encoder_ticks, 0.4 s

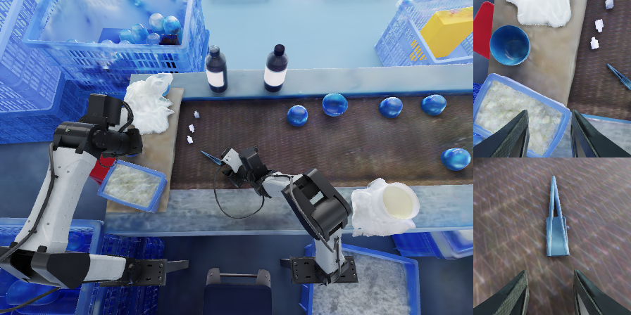R joints 35 120 54 21 -17 -12, 362 1 19, 39 63 -67, 82 -57 -5, 41. L joints -8 93 94 -71 -5 -16, 359 273 257, 36 3 -93, 15 -99 2, 39. Camera 48 -44 918, 37 1 -93, -1 -100 -2
2441,3415,2665,2292,1851,1911,41,1953,3103,3118,1244,1994,1866,39

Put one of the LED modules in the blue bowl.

2347,3227,2601,2234,1795,1861,42,1884,3261,3211,1267,1953,1737,38
